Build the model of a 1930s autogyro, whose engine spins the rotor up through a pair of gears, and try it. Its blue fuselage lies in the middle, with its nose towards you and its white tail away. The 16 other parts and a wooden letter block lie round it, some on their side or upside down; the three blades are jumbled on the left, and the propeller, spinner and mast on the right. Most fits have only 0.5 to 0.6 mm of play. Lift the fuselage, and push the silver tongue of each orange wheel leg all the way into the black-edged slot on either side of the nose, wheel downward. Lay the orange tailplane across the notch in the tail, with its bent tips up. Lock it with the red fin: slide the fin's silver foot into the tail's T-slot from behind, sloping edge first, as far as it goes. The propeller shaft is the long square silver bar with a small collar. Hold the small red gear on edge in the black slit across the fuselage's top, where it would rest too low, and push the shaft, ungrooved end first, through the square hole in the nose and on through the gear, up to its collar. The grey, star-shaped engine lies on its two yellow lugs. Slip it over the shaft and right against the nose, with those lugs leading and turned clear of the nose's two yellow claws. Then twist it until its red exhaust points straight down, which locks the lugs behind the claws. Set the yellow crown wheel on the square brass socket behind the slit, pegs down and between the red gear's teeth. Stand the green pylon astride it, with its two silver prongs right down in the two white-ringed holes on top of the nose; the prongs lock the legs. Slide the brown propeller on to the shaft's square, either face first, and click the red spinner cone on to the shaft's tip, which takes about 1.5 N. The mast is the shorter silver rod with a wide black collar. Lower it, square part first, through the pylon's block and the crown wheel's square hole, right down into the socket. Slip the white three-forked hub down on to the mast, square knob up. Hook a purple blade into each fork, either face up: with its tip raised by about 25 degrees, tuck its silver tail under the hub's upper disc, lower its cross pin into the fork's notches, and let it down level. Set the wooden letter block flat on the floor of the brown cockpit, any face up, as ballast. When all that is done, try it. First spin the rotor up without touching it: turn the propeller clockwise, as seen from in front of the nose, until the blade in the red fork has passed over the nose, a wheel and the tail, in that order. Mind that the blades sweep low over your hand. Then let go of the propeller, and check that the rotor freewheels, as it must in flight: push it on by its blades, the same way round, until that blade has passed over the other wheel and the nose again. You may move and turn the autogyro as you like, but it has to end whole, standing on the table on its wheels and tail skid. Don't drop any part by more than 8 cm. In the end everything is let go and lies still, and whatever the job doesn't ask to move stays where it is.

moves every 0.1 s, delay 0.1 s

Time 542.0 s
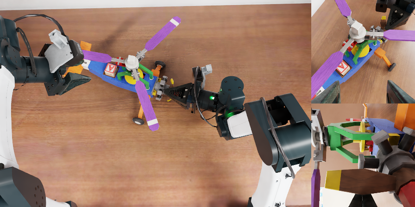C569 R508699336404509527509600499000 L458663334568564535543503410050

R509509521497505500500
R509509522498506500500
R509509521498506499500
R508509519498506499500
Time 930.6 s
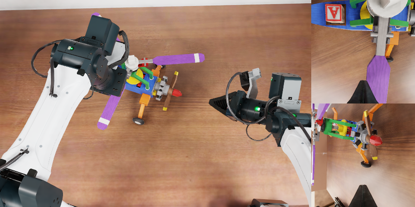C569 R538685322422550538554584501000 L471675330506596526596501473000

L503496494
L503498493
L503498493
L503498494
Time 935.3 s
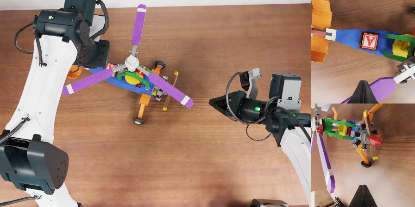C569 R538685322422550538554584501000 L460676347502596527599501487000

L500526495
L500525492
L502514483500501500500
L505502475501502500500
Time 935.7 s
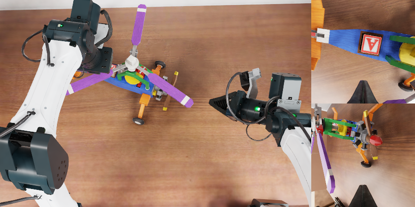C569 R538685322422550538554584501000 L460688346502597524599501487000

L511491468502505499500
L517487467504506499500
L521489471503508499500
L521492475502508499500
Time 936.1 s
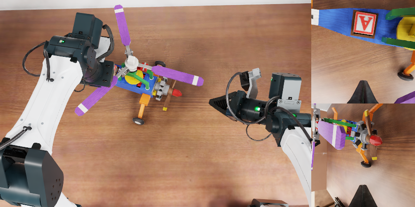C569 R538685322422550538554584501000 L462687338503597524599501484000

L518494481502507499500
L517495483502506499500
L517493485502506499500
L517492485502506499500
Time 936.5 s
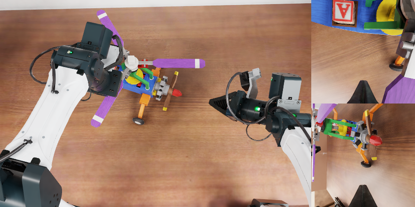C569 R538685322422550538554584501000 L467687332504597524597501477000

L515483488501505499500
L512474489501504499500
L508462494502503499500
L508452501505502498500
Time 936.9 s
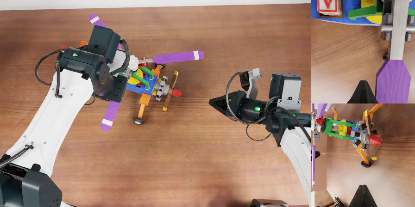C569 R538685322422550538554584501000 L470684328505598521596501473000

L506463502505502498500
L506478501504502499500
L505490498
L505491498
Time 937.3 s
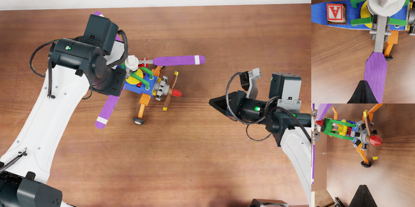C569 R538685322422550538554584501000 L471677329506597524596501473000

L505491499
L505491499
L504492499
L502494499
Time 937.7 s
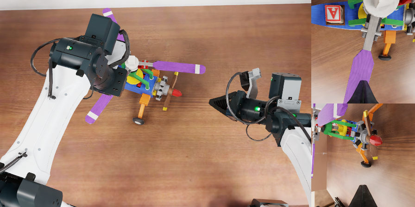C569 R538685322422550538554584501000 L472675329506597525596501471000

L500496499
L500497500
L499498500
L500498500
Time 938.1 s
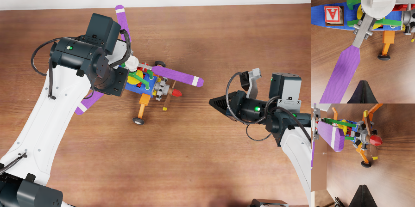C569 R538685322422550538554584501000 L472675329506597525596501471000

L500498500
L500498499
L500498499
hold
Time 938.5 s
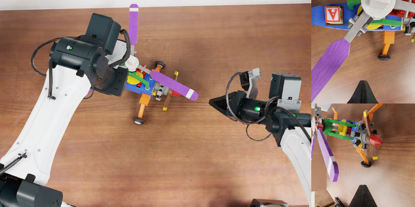C569 R538685322422550538554584501000 L472675329506597525596501471000

hold
hold
hold
hold
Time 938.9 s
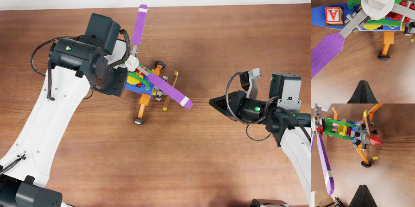C569 R538685322422550538554584501000 L472674329506596526596501471000

hold
hold
L490490516504496499500
L481479531507493498500
L476485540509491498500
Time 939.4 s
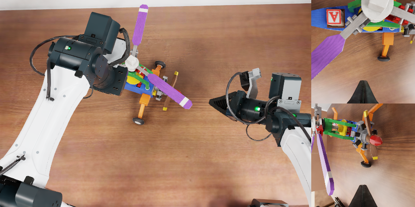C569 R538685322422550538554584501000 L472671331507595529596501472000

L476503538506491499500
L481518531502493499500
L484519526501494499500
L489516516499496500500
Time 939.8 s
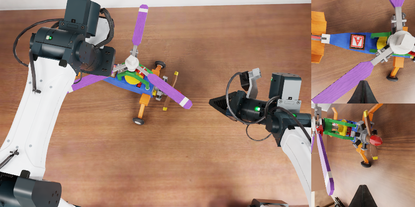C569 R538685322422550538554584501000 L464667343506591541598501482000

L491520512498497500500
L492523512498497500500
L491525512497497500500
L491529508495497500500
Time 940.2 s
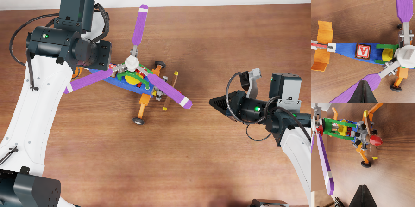C569 R538685322422550538554584501000 L463666346506589545599501484000

L491529508495497500500
L492529508495497500500
L492528508496497500500
L492528507496497500500
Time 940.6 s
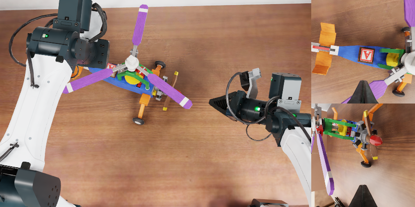C569 R538685322422550538554584501000 L462668348505589546599501486000

L493526504495498500500
L494524502494498500500
L495522501494498500500
L496522502494498500500
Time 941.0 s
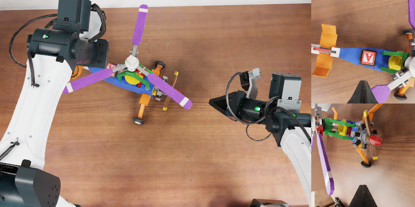C569 R538685322422550538554584501000 L461670349505588547599501487000

L495522502495498500500
L495521501495498500500
L496518500495499500500
L499510500
L500505500
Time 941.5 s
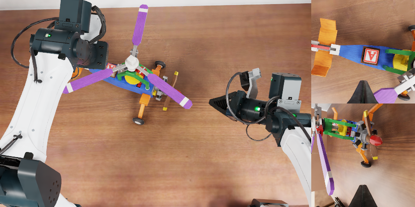C569 R538685322422550538554584501000 L460675350504590543599501488000

hold
hold
hold
hold
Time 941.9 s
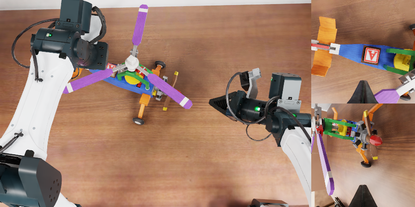C569 R538685322422550538554584501000 L460675350504591542599501488000

hold
L500509500
L500519500
L501526497
L501524495
L503513484
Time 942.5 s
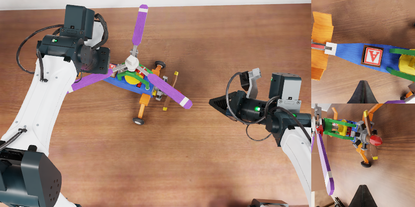C569 R538685322422550538554584501000 L460685350504591541599501488000

L505501475502502499500
L510490468503504499500
L515483468505506499500
L521484471505508499500
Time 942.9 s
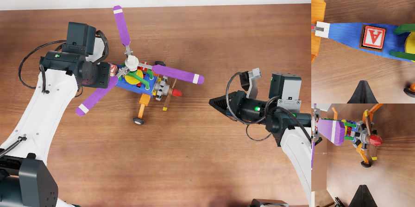C569 R538685322422550538554584501000 L460689340504592539599501486000

L523488474504508499500
L522490480504508499500
L520490484504507499500
L518490487504506499500
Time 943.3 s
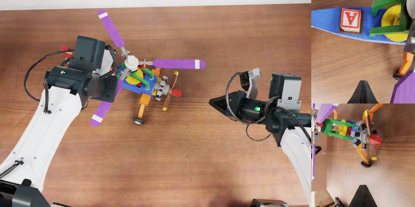C569 R538685322422550538554584501000 L466688333507592539598501479000

L518489488503506499500
L516480491503505499500
L513471492503505499500
L509458496504503499500
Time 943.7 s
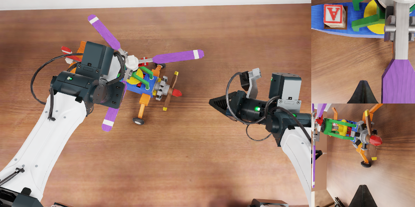C569 R538685322422550538554584501000 L470688328508593536596501473000

L508445503507502498500
L507453506508501497500
L506467505507501497500
L505480501505501498500
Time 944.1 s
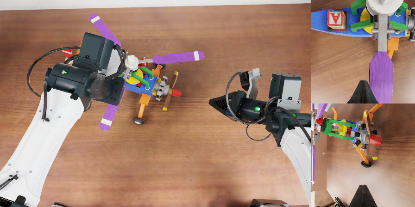C569 R538685322422550538554584501000 L471679329509592538596501473000

L505482501505501498500
L505482501505501498500
L505481501505501498500
L505483501505501498500
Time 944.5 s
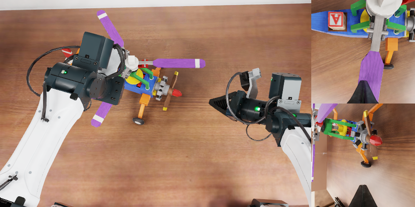C569 R538685322422550538554584501000 L471677329510592539596501472000

L503488500503501499500
L502495500
hold
hold
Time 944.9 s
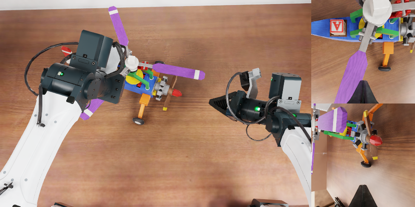C569 R538685322422550538554584501000 L472674329511590542596501472000

hold
hold
hold
hold
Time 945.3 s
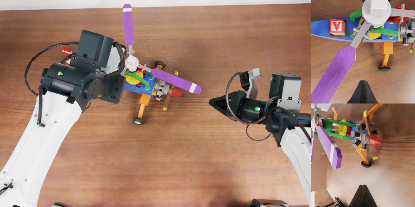C569 R538685322422550538554584501000 L472674329511590541596501471000

hold
hold
hold
hold
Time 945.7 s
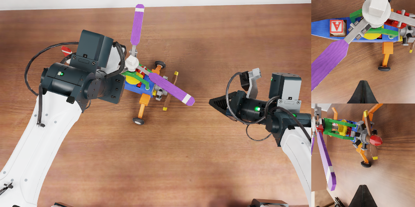C569 R538685322422550538554584501000 L472674329511590542596501471000

hold
hold
hold
hold
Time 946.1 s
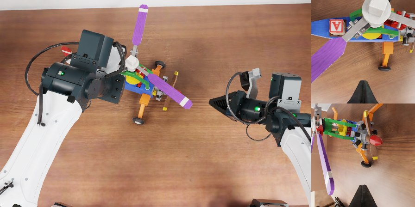C569 R538685322422550538554584501000 L472674329511590541596501471000

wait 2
L492489509501497500500
L483478518501494500500
L479484525502492499500
L477496525501492500500
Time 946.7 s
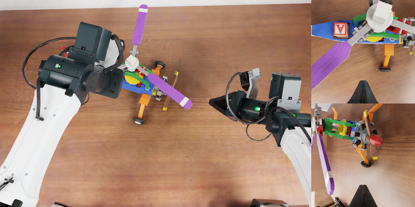C569 R538685322422550538554584501000 L469669333510590542597501476000

L480507519499493500500
L484507516500494500500
L487505513501495500500
L490504511502497500500
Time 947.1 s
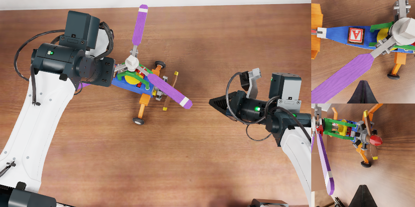C569 R538685322422550538554584501000 L465672337507591541598501481000

L491505510502497500500
L491507509501497500500
L491509507500497500500
L490512506499497500500
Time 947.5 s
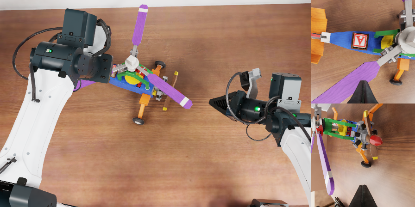C569 R538685322422550538554584501000 L463672341506590543599501483000

L491512505499497500500
L492511502
L494510500
L494510499
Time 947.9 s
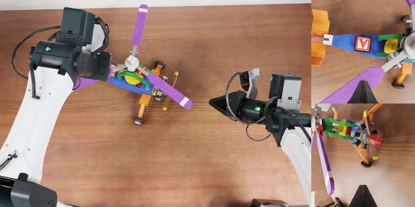C569 R538685322422550538554584501000 L463673342506590543599501484000

L494510499
L494510499
L495508499
L497505499
L499503499
